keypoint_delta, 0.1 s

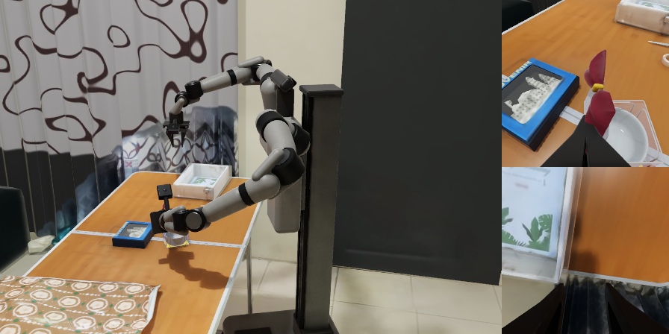R -300 669 2102, 0 100 -1, -100 0 0, 34. L -272 739 1539, -28 38 88, 95 -1 31, 0. Base. Camera 838, 0 34 94, 100 0 0

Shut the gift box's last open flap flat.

R500500500496500500505500500 L513500504498499500498499500 B500500500
